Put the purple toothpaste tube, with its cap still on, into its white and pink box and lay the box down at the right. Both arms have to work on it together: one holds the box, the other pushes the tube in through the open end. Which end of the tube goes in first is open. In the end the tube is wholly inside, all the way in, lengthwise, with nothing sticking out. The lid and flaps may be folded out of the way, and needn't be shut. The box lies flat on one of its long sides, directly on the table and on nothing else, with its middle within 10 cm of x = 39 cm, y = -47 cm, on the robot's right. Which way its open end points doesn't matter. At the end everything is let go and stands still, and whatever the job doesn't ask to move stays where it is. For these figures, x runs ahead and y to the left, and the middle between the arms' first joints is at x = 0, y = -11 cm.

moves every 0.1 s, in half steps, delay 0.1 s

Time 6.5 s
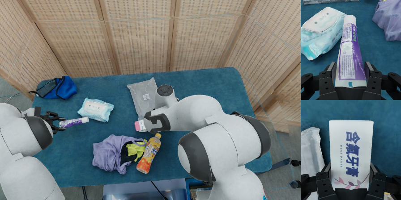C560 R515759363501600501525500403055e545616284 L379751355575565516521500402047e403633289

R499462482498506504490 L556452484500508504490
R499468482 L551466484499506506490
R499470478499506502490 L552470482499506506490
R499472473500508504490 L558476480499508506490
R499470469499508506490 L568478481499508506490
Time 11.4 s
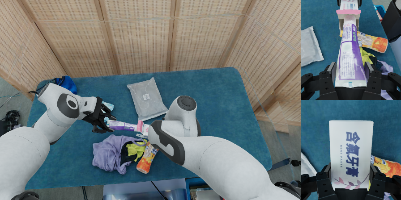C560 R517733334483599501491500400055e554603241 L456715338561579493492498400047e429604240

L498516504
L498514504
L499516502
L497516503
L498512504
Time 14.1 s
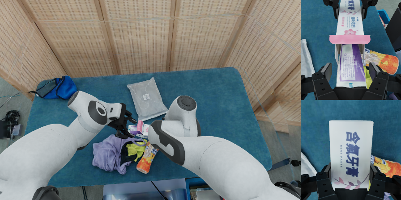C560 R517733334483599501491500400055e554603241 L480724337564576493492498400067e433605247

L451504506497500468505
L444502507498500466500
L452500509498500466500
L479500503498500466460
L492498503498502466460
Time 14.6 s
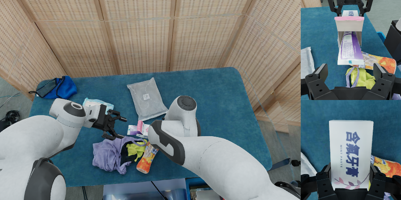C560 R517733334483599501491500400055e554603241 L468725338584554492492499400074e430607257

L504498502498502466460
L503498503498500466460
L498500504498500466460
L499498502498500466460
L504498502498500479463
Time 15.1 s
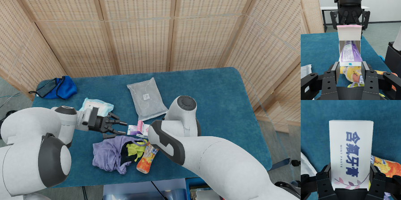C560 R517733334483599501491500400055e554603241 L468724338596526491491499400032e427613271

L508502502499500493472
L525500498499500502481
L537504497499500502490
L555510495
L567510493
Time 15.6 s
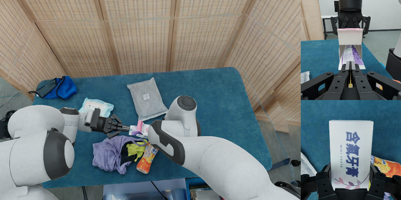C560 R517733334483599501491500400055e554603241 L473725338597521491491499400001e428615275

L567510493
L553506494
L535504496
L528504497
L528504497
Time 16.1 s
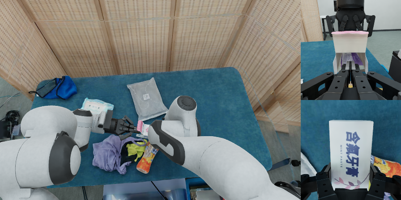C560 R517733334483599501491500400055e554603241 L486727337597521491491499400001e432615275

L526504497
L519504498
L514504498
L514504498
L519504498
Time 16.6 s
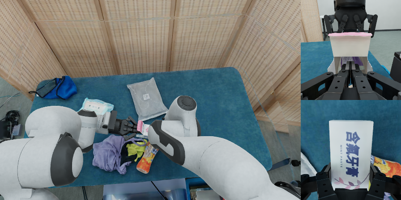C560 R517733334483599501491500400055e554603241 L491727336597521491491499400001e433615275

L519506498
L517504497
L510504498
L505502498
L505502498
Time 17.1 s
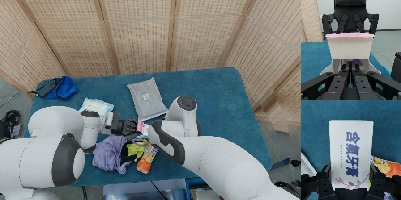C560 R518733334483599501491500400055e554603241 L494728336597521491491499400001e434615275

L505502498
L504502500
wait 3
R521504497 L475496502
R546508495 L447492504
R572516496501502498490 L431488506
R580518499501500494490 L437484504
R557514500 L464490501
R556514502500500496490 L471492500500500500540
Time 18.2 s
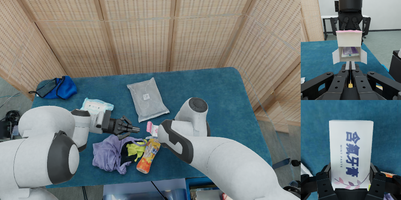C560 R530735333485599502490500400055e555603240 L483726337597521492492499400001e431615275

R567518502501500494490 L466492502500500500540
R584524504500500491490 L460490501500500500540
R554516503499500493490 L473490501500502500540
R549514503498500495490 L478492499498502499540
R560516503499498493490 L476494500498502499540
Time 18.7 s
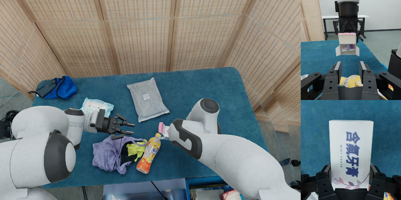C560 R544739334489599501490500401055e556603243 L477725337597521492492500400034e429615274

R580522504499500493490 L466494502500500500540
R579522506499500493490 L469494501500500500538
R571520504499498493490 L476494500500500500530
R575520504500498491490 L478494501500502500521
R573528503499500493490 L476494500500502500513
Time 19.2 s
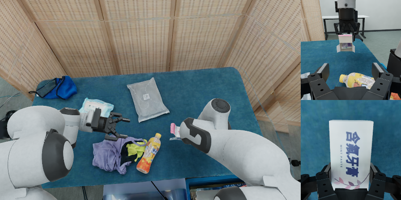C560 R561743336495600501490500400055e557604248 L472724338597521492492500400076e427615274

R569536503499500493490 L476494500498502499505
R556534502499498493490 L481496498
R542546500 L483496499
R529556498 L485496500
R522556499499500497490 L487496500
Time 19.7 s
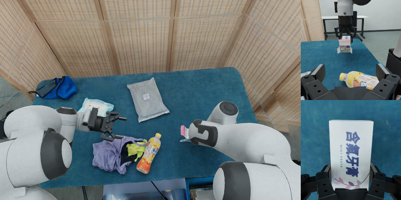C560 R574752336500600501491501400055e560605258 L469723338598520491491500400084e426615274

R515546500 L489496499
R506532501 L492498498
R503532497 L492498498
R503532497 L490498498
R503524499 L490498498
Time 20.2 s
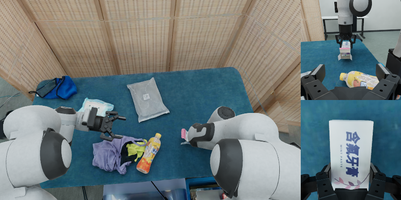C560 R576763337501600500490500400055e561609271 L468723338597520491491499400084e426615274

R503518497 L494498499
R503516497
R505516498
R505518498
R505516498
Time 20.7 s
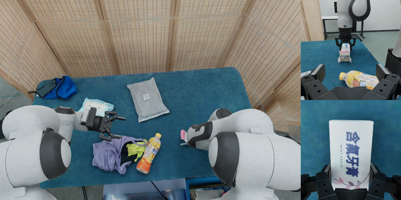C560 R576767337501600500490501400055e562611275 L468723338597520491491499400084e426615274

R504510495
R503504497
R503502497
R503502497
R504502495
R504502495
R503502497
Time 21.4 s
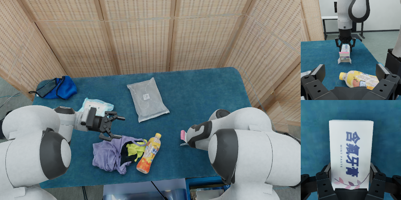C560 R576768337501600500490501400055e562612277 L468723338597520491491499400084e426615274

hold
hold
R501500498500500500530
R501500498500500500530
R501500498500500500530
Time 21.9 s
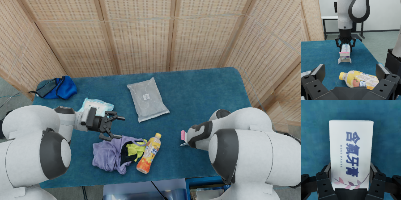C560 R576768336501600500490500400059e562611277 L468723338597520491491499400084e426615274

R500498500500500500522
R500464500500500500513
R500430500500500500505
R499392497
R498384495
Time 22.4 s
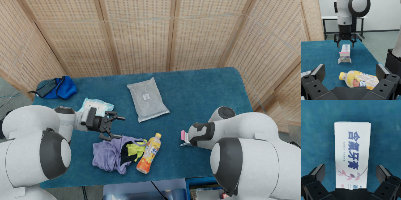C560 R576759337500600501491501400085e561608268 L468723338597520491491499400084e426615274

R500384496
R500384496
R502432496
R502480496
R503516497
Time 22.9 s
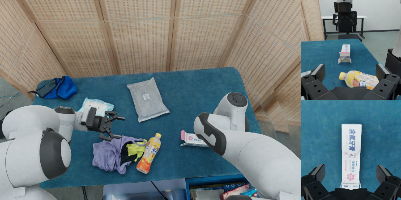C560 R576734337500600501491501400085e559603241 L468723338597520491491499400084e426615274

R502506501
R503494499
hold
hold
hold
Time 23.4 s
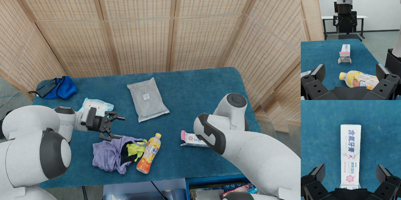C560 R576735336500600500491500400085e559603242 L468723338597520491491499400084e426615274

hold
hold
hold
hold
hold
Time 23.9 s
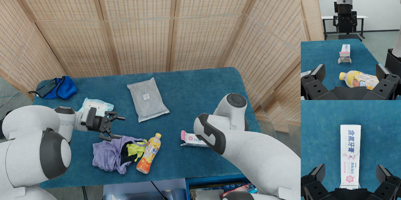C560 R576735336501600500490500400085e559603243 L468723338597520491491499400084e426615274

hold
hold
hold
hold
hold
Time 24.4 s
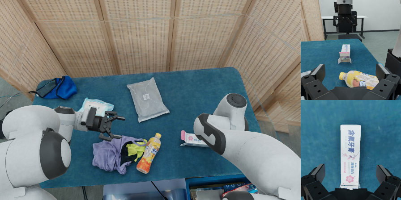C560 R576736336501600500490500400085e559603243 L468723338597520491491499400084e426615274

hold
hold
hold
hold
hold
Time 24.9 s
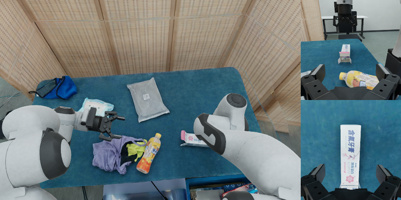C560 R576736336501600500490500400085e559603243 L468723338597520491491499400084e426615274

done
